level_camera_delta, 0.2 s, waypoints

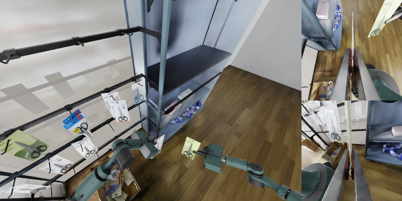R 287 716 212, -78 46 41, 54 20 81, 2. L 22 645 241, 57 76 32, 61 -12 -78, 2. Base. Camera 1383, 0 73 68, 100 0 0

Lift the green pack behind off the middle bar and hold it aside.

R500500500499500501498 L500500500500500500498 B498499489
